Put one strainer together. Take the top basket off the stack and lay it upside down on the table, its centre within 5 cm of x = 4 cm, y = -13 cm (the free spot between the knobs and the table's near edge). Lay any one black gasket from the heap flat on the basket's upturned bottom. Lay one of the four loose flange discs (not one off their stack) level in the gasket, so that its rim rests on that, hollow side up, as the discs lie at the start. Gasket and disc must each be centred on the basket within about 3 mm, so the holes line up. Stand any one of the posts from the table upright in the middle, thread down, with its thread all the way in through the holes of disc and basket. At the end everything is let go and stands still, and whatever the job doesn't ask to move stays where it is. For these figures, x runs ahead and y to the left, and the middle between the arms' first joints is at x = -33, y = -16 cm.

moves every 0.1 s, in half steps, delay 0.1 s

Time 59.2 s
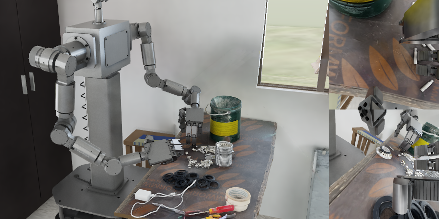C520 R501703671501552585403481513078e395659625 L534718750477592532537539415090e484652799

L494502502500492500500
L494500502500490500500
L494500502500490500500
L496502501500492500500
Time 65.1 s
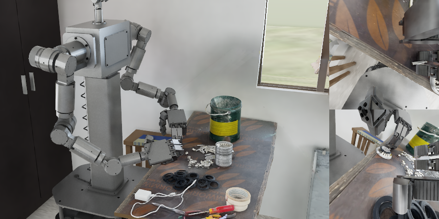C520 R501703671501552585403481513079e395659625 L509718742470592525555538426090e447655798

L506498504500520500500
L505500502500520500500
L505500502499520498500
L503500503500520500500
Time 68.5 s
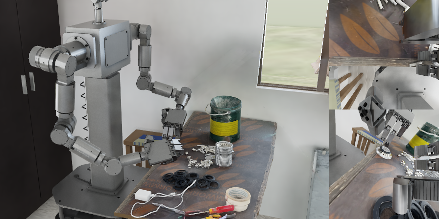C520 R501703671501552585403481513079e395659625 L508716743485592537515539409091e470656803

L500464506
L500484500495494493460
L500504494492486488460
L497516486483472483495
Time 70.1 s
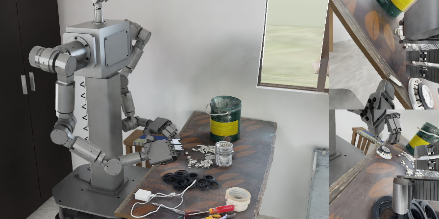C520 R501703671501552585403481513079e395659625 L507723730534594489583465456038e440651789

hold
hold
hold
L507504502501498497500
L513508502503496497500
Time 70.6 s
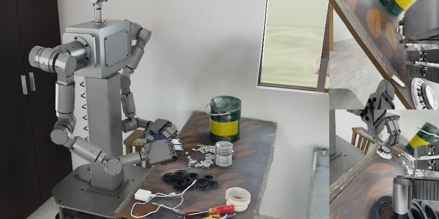C520 R501703671501552585403481513079e395659625 L508725730534593489583465457038e443652790

L510512499
L502514499
L501508502
hold
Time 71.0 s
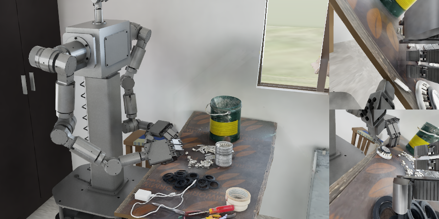C520 R501703671501552585403481513079e395659625 L509727730535593491583465457038e448653790

hold
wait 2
L499502498498500501494
L498504494496500501494
L501504497498500501493
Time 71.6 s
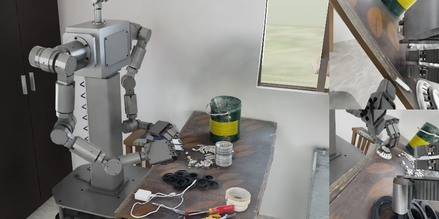C520 R501703671501552585403481513079e395659625 L509727730535593490583464458034e450653791

L500502500500500500494
L498502501500500500495
L498502501500500500494
L498502501500500500495
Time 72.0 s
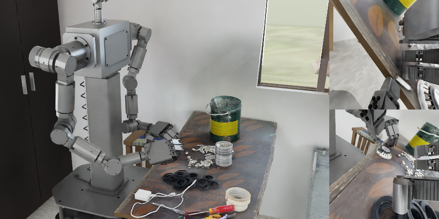C520 R501703671501552585403481513079e395659625 L509728730534593490583465458020e452654791

L496504499500500500494
L498504501500500500496
hold
L500502500500500500493
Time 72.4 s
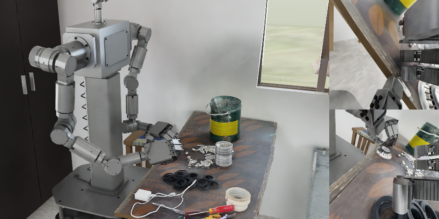C520 R501703671501552585403481513079e395659625 L509728730535593490583464458009e454654791

L500502500500500500494
L500500500
hold
L500492500
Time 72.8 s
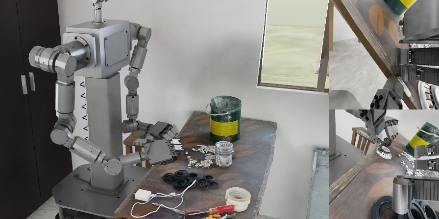C520 R501703671501552585403481513079e395659625 L509728730535593489583464458000e453654791

L500482500
L496472501
L497464499
L496472499
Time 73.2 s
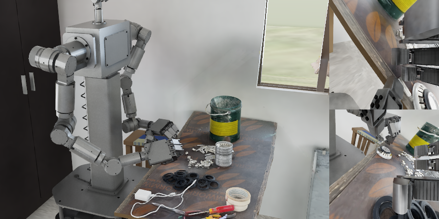C520 R501703671501552585403481513079e395659625 L510724731535593490583464458000e444652790

L496480499
L496492499
hold
hold
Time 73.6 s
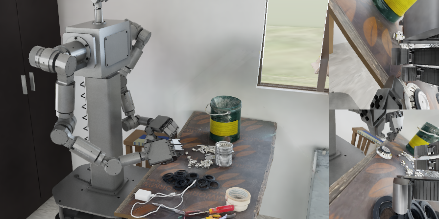C520 R501703671501552585403481513079e395659625 L509720731535593490583464458000e437650788

hold
hold
R501502504492494496525 L500494494504506492500
R502504506483488493525 L500488489507512483500
R503504508467476491510 L498480482511522471500
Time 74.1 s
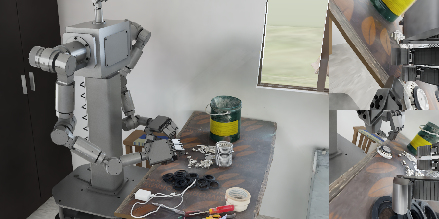C520 R501704672499556583402482510097e396658623 L509719730538592491581462455000e438650789

R501506510454468489500 L498474475516530460500
R506510511450466486500 L497472474517534458500
R505516515448464487500 L497470474517534458500
R507520519448464487500 L497472474517532458500
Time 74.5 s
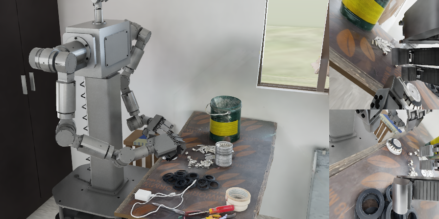C520 R501706675488580558401492490102e404656613 L508714724561578489555448434000e441653795

R509522520450464486500e559476470 L497472474517534458500
R511524524452466485500e565472481 L499474473518534455500
R513528525452466483500 L499478475518534455500
R509534520464476489500 L498486475519534457500
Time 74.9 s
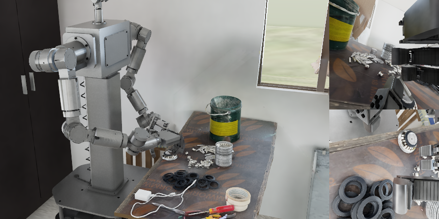C520 R503710681487597521406494466102e416650606 L508708718580556479517446418000e447656800

R508542512474484492500 L498492475518532455500
R503540508489492498500 L500498477518532455500
R501532504 L500500477519534457500
R499522503 L500502477519534457500
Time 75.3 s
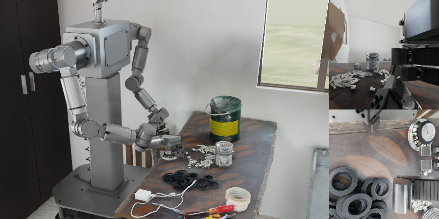C520 R505718683491600503410493458102e425648609 L507706713588531463478458412000e456657804

R499514503 L502504476518532455500
R501506502 L502502476516532456500
L501502478517532458500
L499508479514528463500
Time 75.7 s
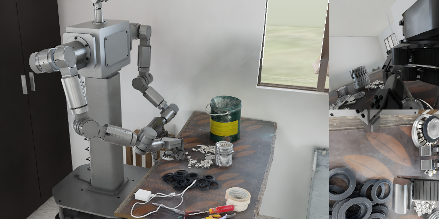C520 R505721683490599504410493458102e425648612 L507707708583508444446483418000e466656805

L499512479513522470500
L498518484507512485500
L498522488
L498514494
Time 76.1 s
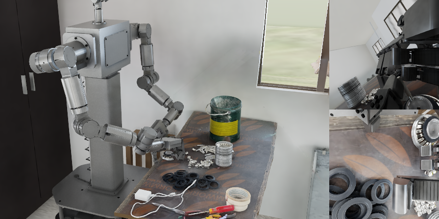C520 R505721683490599504410493458102e425648612 L507710705575497434434499425000e473655803

L499504498
hold
hold
hold
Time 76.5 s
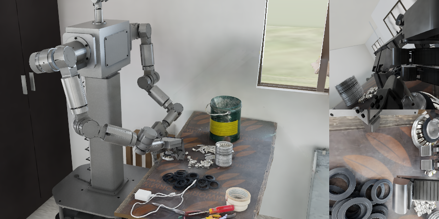C520 R505721683490599504410493458102e425648612 L506712704574498433433500426000e474654802

hold
L502502499
L504504499
L505506496
L505506496
L504502499
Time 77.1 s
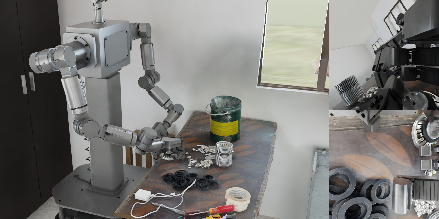C520 R505721683490599504410493458102e425648612 L507712704574498433433499425000e475654802

hold
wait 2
L498506501
L498510501
L500506500
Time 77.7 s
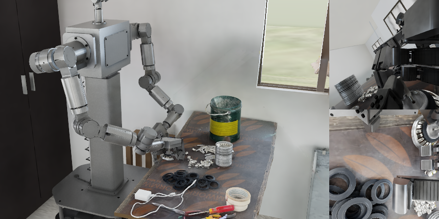C520 R505721683490599504410493458102e425648612 L507713704574498433433499426000e476653801

hold
hold
hold
L501502502
L501504502
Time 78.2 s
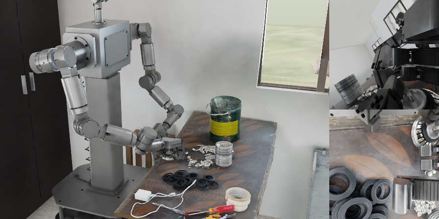C520 R505721683490599504410493458102e425648612 L507714704575498433433499425000e476653801

L500504500
hold
hold
hold
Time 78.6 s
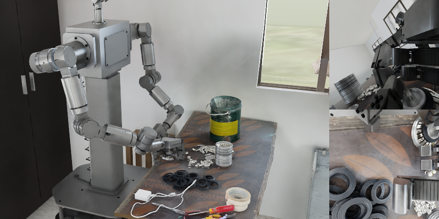C520 R505721683490599504410493458102e425648612 L507714704575498433433499425000e476653801

L499502498
L501504496
hold
hold
hold
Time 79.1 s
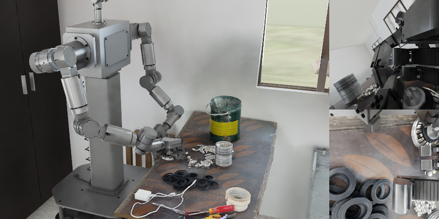C520 R505721683490599504410493458102e425648612 L508715703575498433433499425000e477653800

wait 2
L500502500
L500504500
L500504500
hold
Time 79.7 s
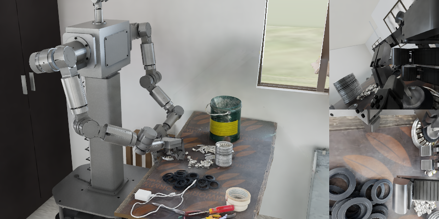C520 R505721683490599504410493458102e425648612 L508715703575498433433499425000e477652800

hold
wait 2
L500502500
L500504500
L500504500500500500514
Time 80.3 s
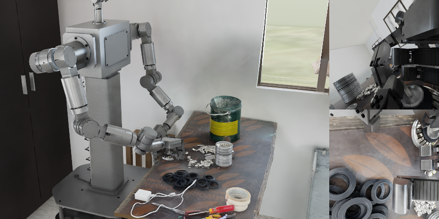C520 R505721683490599504410493458102e425648612 L508716703575498433433499425000e478652799

L500500500500500500514
L500498500500500500516
L500496500500500500511
L500488500500500500512
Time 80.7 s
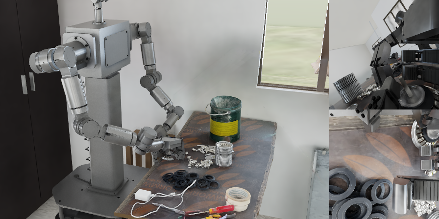C520 R505721683490599504410493458102e425648612 L508715703575497434434500425019e478652799

L500480500500500500509
R502486493 L498468501
R503470486 L499458503
R503452461 L503446533
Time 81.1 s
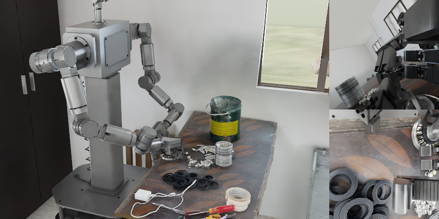C520 R504720682489599504410492457102e425647609 L508709703575498434434500425029e474654802

R503438437 L506436564
R501446438 L503446569
R502452446 L504458564
R502464463 L504472547
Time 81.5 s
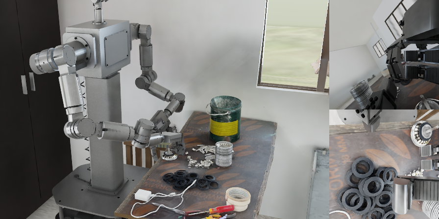C520 R504709672489599504410492457102e424642597 L509698713575497434434500425029e470657812

R503476473 L503482531
R500490487e492500494 L499492515
R501498496e492508503 L499496503
hold
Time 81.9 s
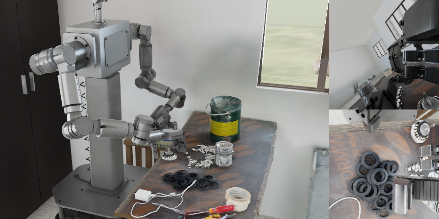C520 R506703666490599503410492458102e423639591 L510694720575497433433500425029e469657818

hold
hold
hold
hold
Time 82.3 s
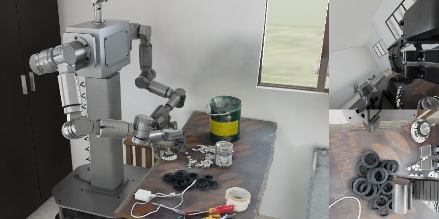C520 R506703666490599503409493458102e423639591 L510694720575497433433500425029e469657818

hold
hold
hold
hold
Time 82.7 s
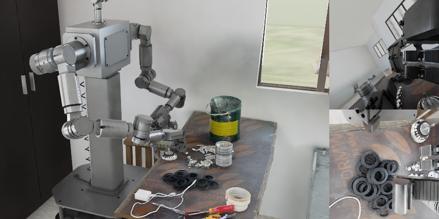C520 R506703666490599503409493458102e423639591 L510694720575497433433500425029e469657818

hold
hold
hold
hold
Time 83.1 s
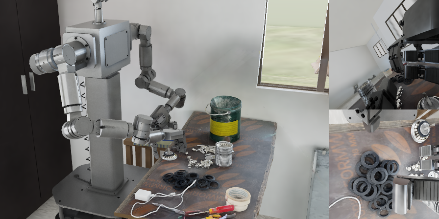C520 R506703666490599503409492458102e423639591 L510694720575497433433500425029e469657818

done
